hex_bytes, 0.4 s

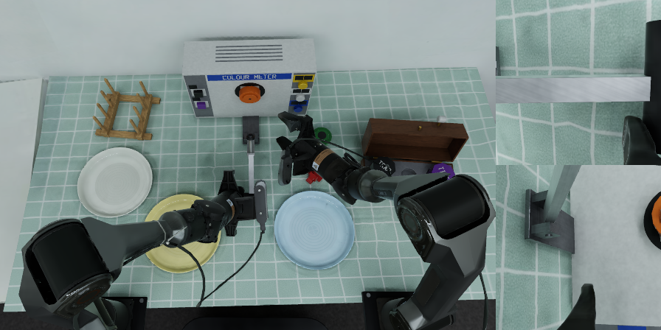R 64 758 403, -57 33 75, 3 -91 42, 65. L -38 824 260, 22 85 48, 1 49 -87, 18. Camera 858, -2 92 38, 100 2 0

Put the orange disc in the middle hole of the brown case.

8898B59556A69AD56B579800800800800800800FFF
